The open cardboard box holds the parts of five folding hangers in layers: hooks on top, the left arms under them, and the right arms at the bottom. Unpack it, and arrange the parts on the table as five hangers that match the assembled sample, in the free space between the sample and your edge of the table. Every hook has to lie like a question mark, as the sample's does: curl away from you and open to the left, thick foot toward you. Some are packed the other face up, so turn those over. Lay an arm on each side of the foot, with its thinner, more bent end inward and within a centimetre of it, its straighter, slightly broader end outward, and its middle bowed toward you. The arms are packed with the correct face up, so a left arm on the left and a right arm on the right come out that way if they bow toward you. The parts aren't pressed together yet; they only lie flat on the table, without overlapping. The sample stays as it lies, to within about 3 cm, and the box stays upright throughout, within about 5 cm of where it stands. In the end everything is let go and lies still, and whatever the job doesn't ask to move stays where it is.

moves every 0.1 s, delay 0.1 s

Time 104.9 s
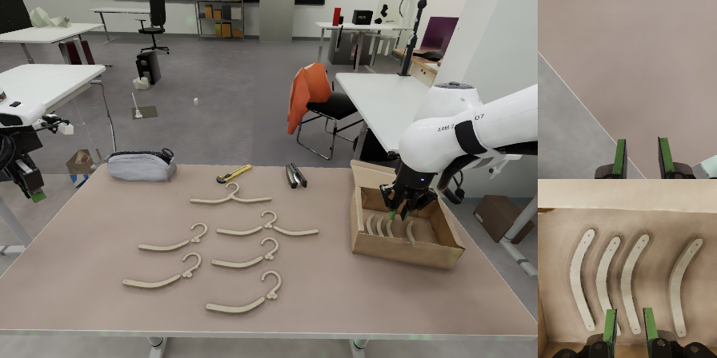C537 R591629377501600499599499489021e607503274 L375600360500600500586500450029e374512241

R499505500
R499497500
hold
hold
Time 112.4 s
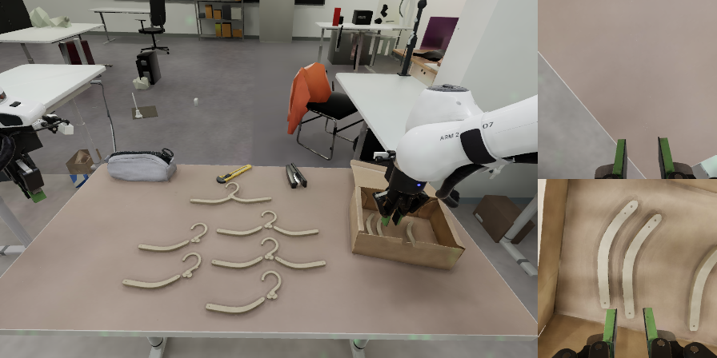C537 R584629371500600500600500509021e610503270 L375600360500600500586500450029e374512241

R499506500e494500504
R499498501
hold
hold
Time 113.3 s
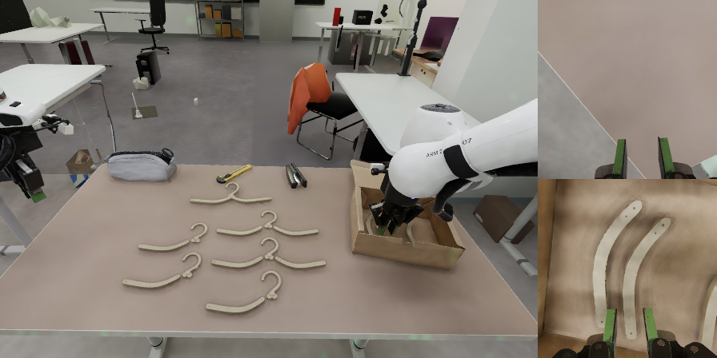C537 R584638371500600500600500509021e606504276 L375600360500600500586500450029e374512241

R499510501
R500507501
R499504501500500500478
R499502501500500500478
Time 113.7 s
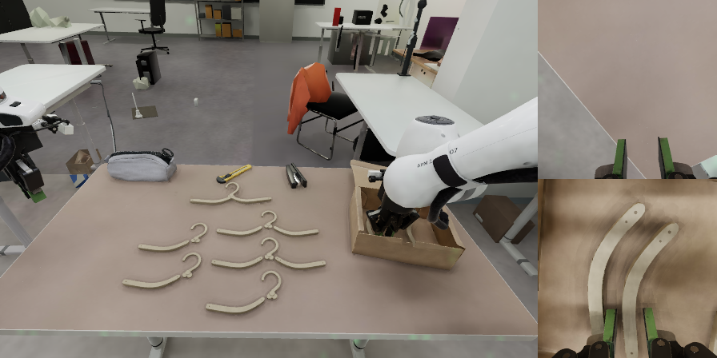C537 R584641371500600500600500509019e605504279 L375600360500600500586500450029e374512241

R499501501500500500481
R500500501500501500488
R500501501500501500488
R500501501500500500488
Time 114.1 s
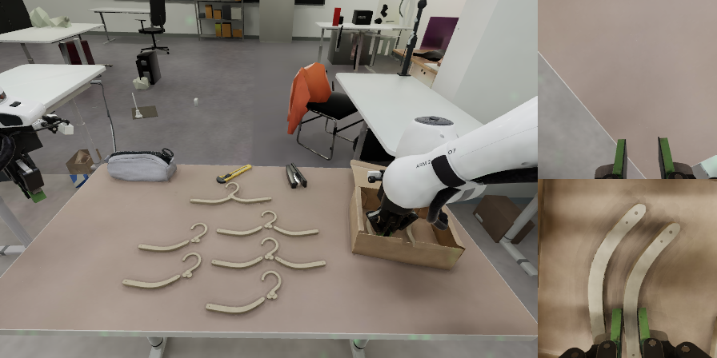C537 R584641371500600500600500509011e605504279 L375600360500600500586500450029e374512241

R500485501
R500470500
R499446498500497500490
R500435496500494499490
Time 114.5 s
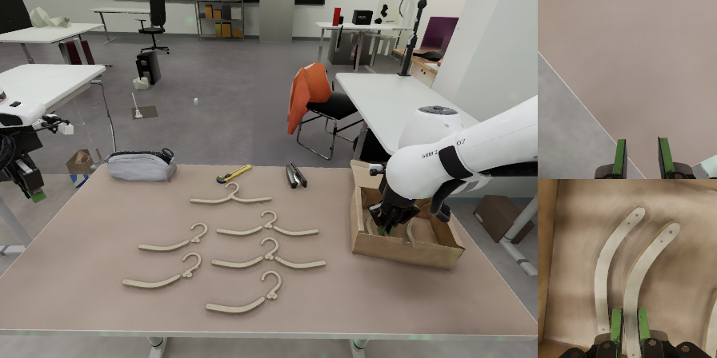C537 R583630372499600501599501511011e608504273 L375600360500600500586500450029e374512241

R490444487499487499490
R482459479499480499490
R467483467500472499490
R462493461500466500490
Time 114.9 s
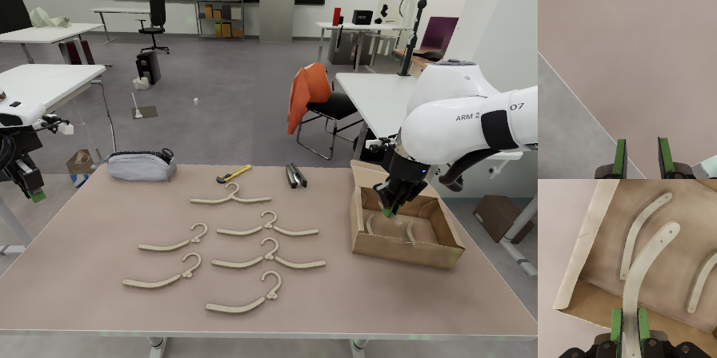C537 R575612364500600500592500539011e615504260 L375600360500600500586500450029e374512241

R460500458500463500490
R463500462500463500490
R464502464500462500490
R464505463500462500490
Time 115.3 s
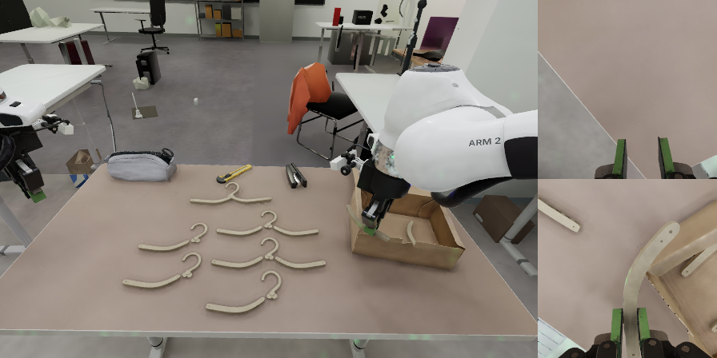C537 R558612348500600500556500583011e620506255 L375600360500600500586500450029e374512241

R464514464500462500490
R463520464501462500490
R463530464500465500490
R462535464500467500490
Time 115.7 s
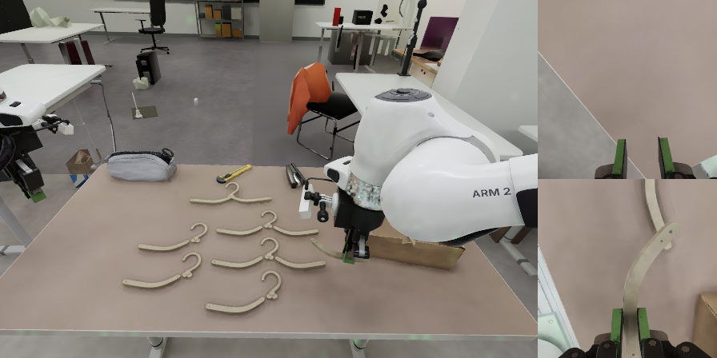C537 R542620332500600500503500600011e621506258 L375600360500600500586500450029e374512241

R467531471500476500490
R473524477500485501490
R488510489500494501490
R497503496
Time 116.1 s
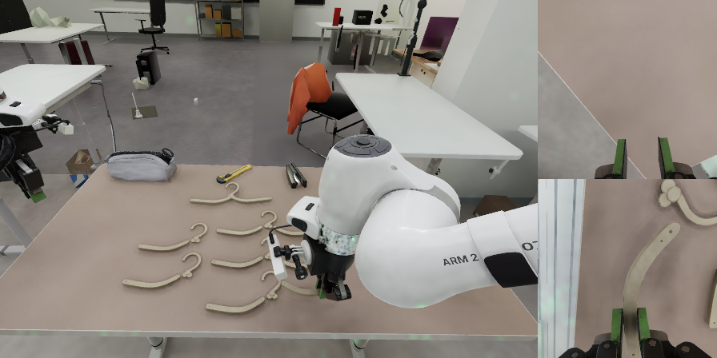C537 R531630322500600500477500597011e616504264 L375600360500600500586500450029e374512241

R502498502
hold
hold
hold
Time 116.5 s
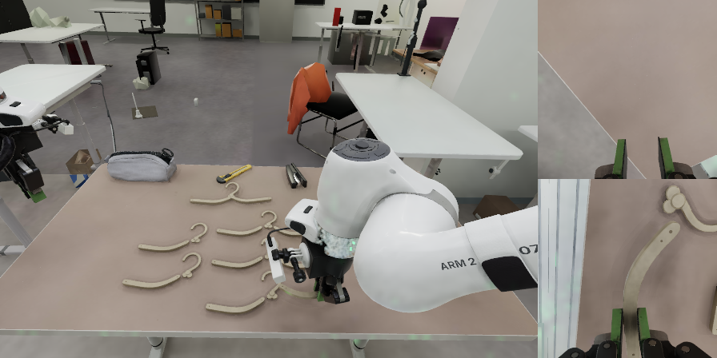C537 R532630323500600500478500598011e614504265 L375600360500600500586500450029e374512241

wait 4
R500513499
R499526499
R498530500
R497523502
R498511502
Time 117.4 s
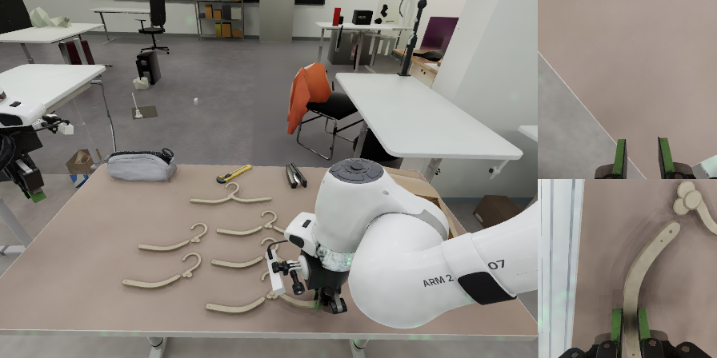C537 R532639323500600500478500597011e610503268 L375600360500600500586500450029e374512241

R500508501
R499505501500501500514
R499503500500501500510
R499501501500500500510
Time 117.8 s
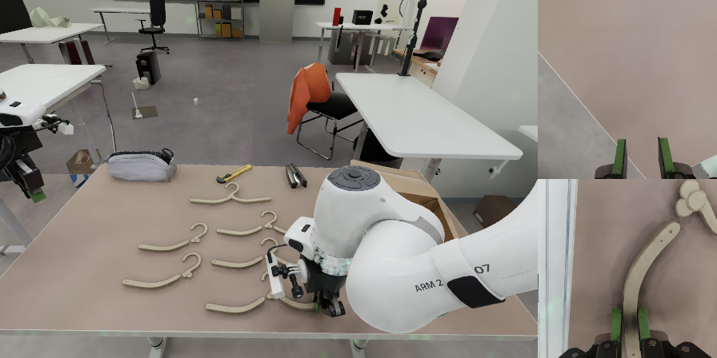C537 R532641323500600500479500598018e608503269 L375600360500600500586500450029e374512241

R499501501
hold
hold
R501487502500501500500
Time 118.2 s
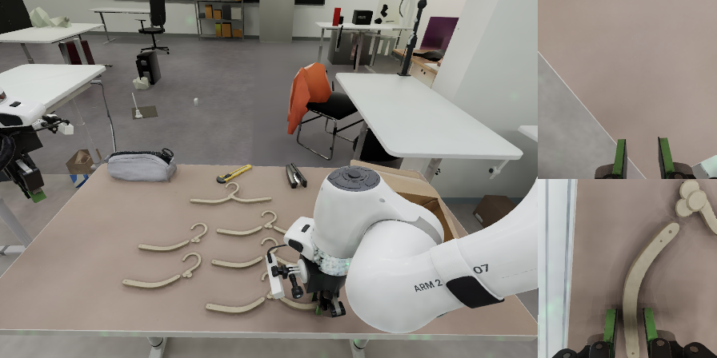C537 R532641323500600500478500598021e609503268 L375600360500600500586500450029e374512241

R504472504
R522459515500511500500
R539459525501521499500
R549465533501530499500
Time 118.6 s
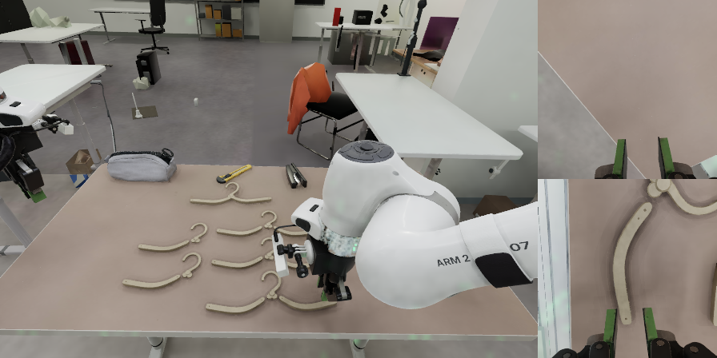C537 R540628329500600500495500600021e617505262 L375600360500600500586500450029e374512241

R547469531501535499500
R544473530501537499500
R543475529501537498500
R541480528500537498500
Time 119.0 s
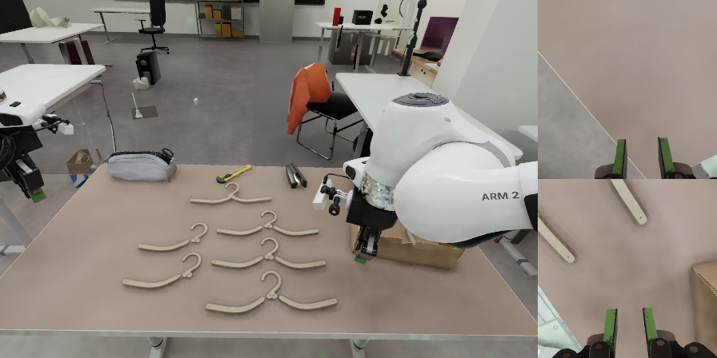C537 R558616342501600502548498588021e623507252 L375600360500600500586500450029e374512241

R541484528500537499500
R542492530501537499500
R543497530501538499500
R546500533500537498500
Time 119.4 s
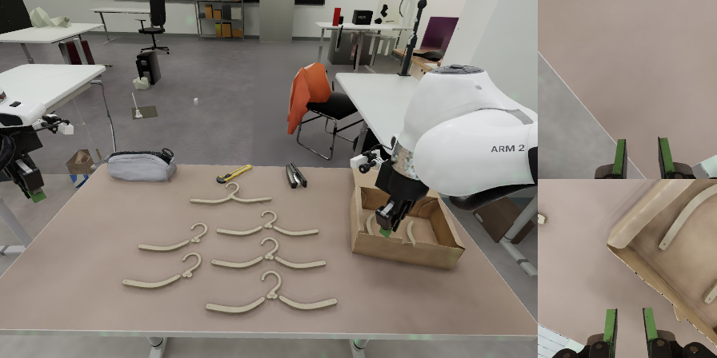C537 R576612354503600501588497548021e619506250 L375600360500600500586500450029e374512241

R548500536501537499500
R549503537501533499500
R549507536501529499500
R536524527500519499500
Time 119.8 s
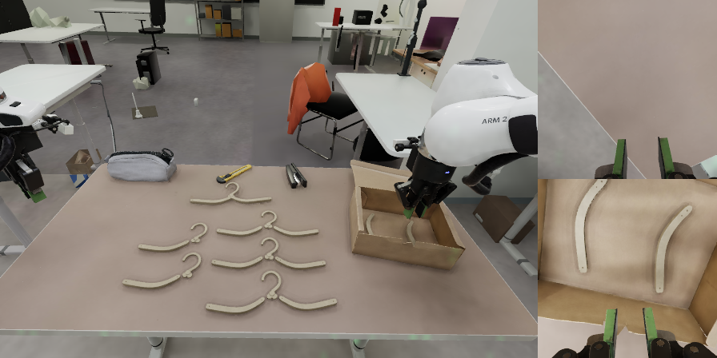C537 R597613368505600500600495500021e613504259 L375600360500600500586500450029e374512241

R524540520500511499500
R507545508500505500500
R502537503
R498517500
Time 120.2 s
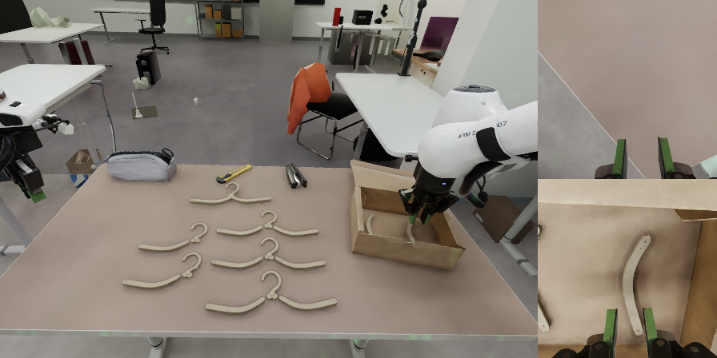C537 R604629373506600499599494489021e609503270 L375600360500600500586500450029e374512241

R498505500
R499498500
hold
hold
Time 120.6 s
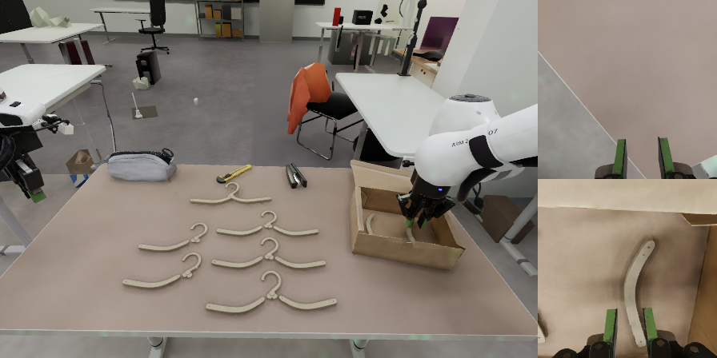C537 R603630373506600499599494489021e609503273 L375600360500600500586500450029e374512241

hold
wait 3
R500512500
R501524500
R502528502
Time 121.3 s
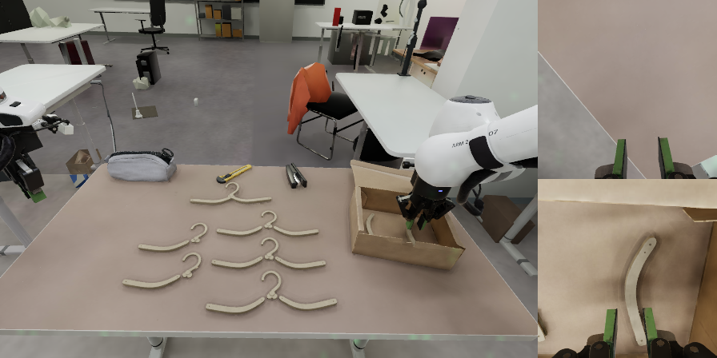C537 R603634373505600499599495489021e608504274 L375600360500600500586500450029e374512241

R501522503
R500511502
R500508501
R500504501501499500479
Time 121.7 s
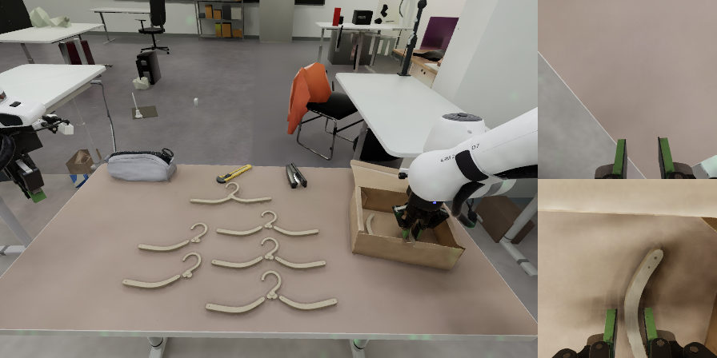C537 R604641373505600499599495489021e607504279 L375600360500600500586500450029e374512241

R500502501500499500479
R500501501500500500481
R500501501500500500488
R500501501500500500488
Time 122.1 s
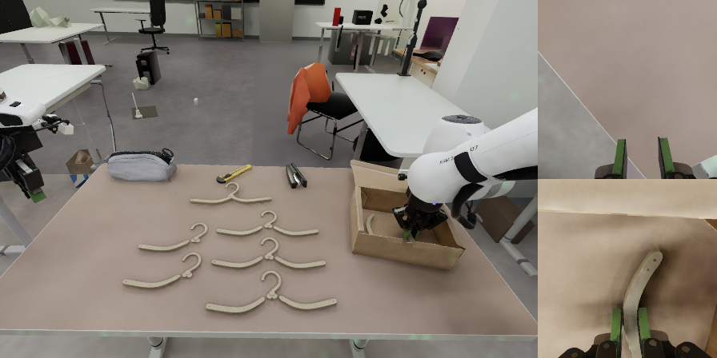C537 R604641373505600499599495490011e607504278 L375600360500600500586500450029e374512241

R500501501500500500488
R500485501
R500470501
R499445499500498500490
R499434497500497499490
R482443495500492499490
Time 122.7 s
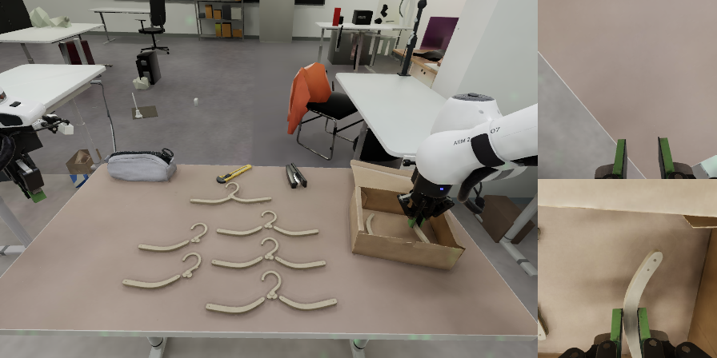C537 R603622374504600500600496492011e610503270 L375600360500600500586500450029e374512241

R466459494499488499490
R445484493499484499490
R438494493499481500490
R433501492500477500490
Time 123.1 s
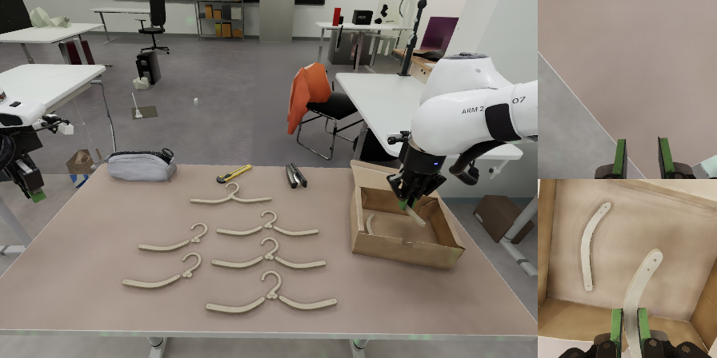C537 R583612371505600501599495516011e610504263 L375600360500600500586500450029e374512241

R433501494500475500490
R433500495500474500490
R433499494500473500490
R434503494500472500490
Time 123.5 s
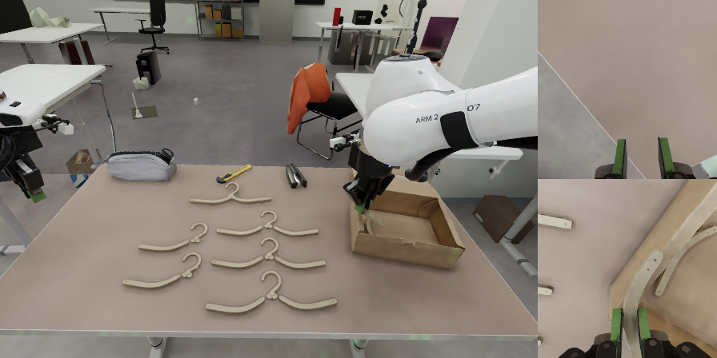C537 R555612368505600503585495553011e606503269 L375600360500600500586500450029e374512241

R434506494500471500490
R435512495500471500490
R434514495500471500490
R435516494500472500490
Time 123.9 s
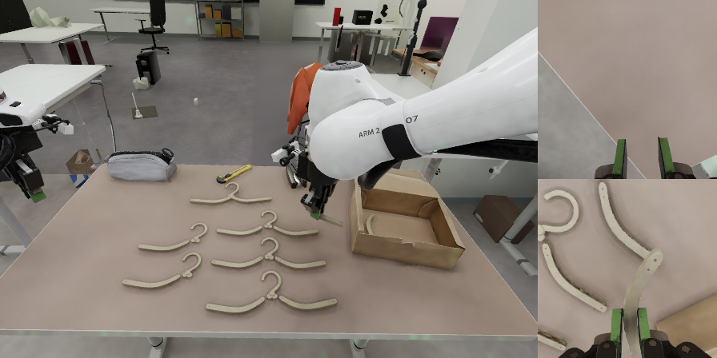C537 R527616365503600505554494584011e596505278 L375600360500600500586500450029e374512241

R435516495500473500490
R434517495500475500490
R435517495500477500490
R435517495500480500490
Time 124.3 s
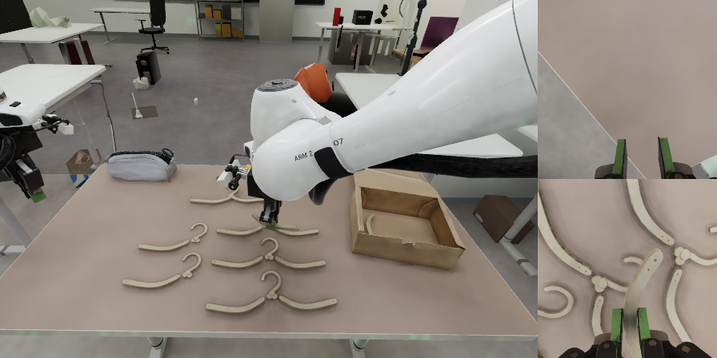C537 R499624362501600505518495598011e582509288 L375600360500600500586500450029e374512241

R435516496500482500490
R445514497500487500490
R455511498500492499490
R479504500500496499490
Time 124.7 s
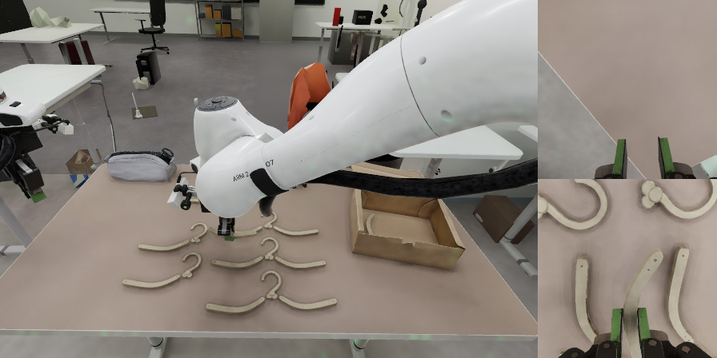C537 R476630360500600505498495600011e570516296 L375600360500600500586500450029e374512241

R493499501
R504498502
R502498500
hold
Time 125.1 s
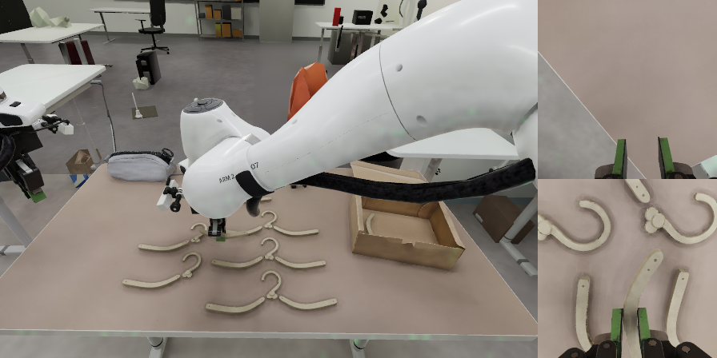C537 R475630360500600505497495600011e567518297 L375600360500600500586500450029e374512241

hold
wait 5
R500513500
R500526499
R498530501
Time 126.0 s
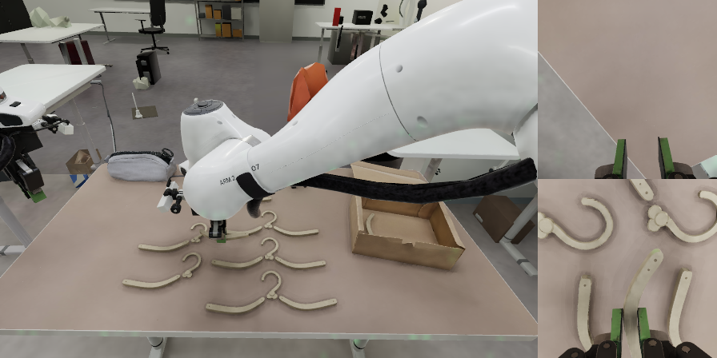C537 R475635360501600505497495600011e567519298 L375600360500600500586500450029e374512241

R498523502
R499510503
R499507502
R498505501501500500514
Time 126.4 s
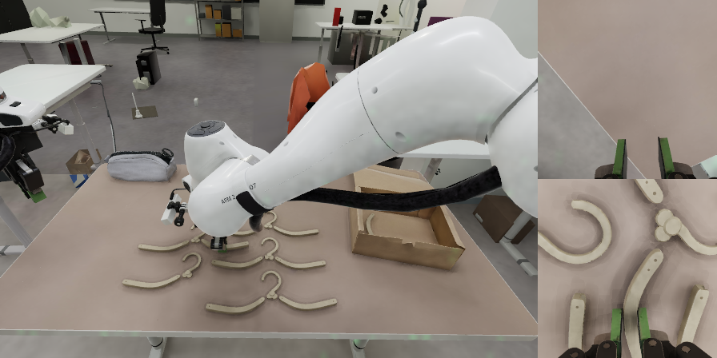C537 R475641360500600505497495600011e564521300 L375600360500600500586500450029e374512241

R499503501501500500510
R499501501500500500510
hold
hold
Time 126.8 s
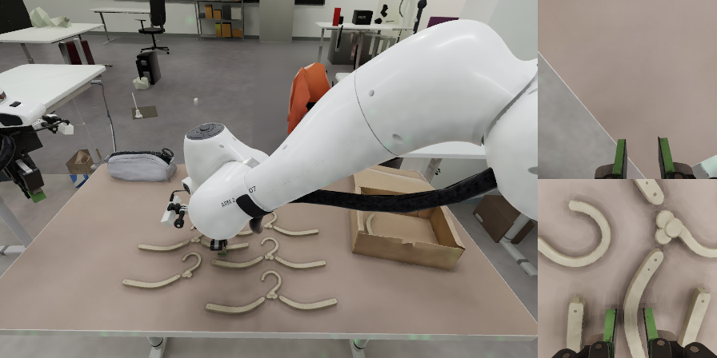C537 R475642360501600505497495600021e564522300 L375600360500600500586500450029e374512241

hold
hold
hold
hold
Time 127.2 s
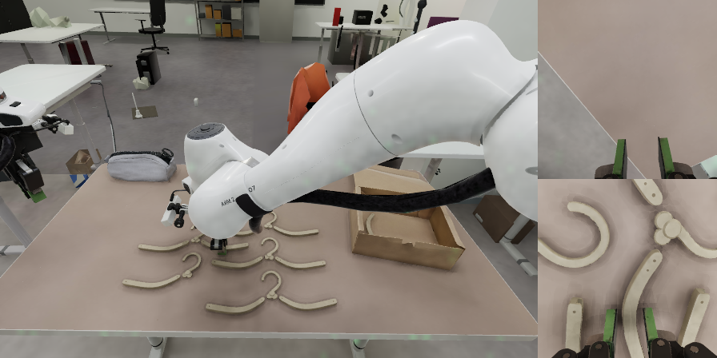C537 R475642360500600505497495600021e565521299 L375600360500600500586500450029e374512241

hold
R504486500
R508472499500501501500
R532464501499508502500
R554469503497515502500
R569479507496521503500
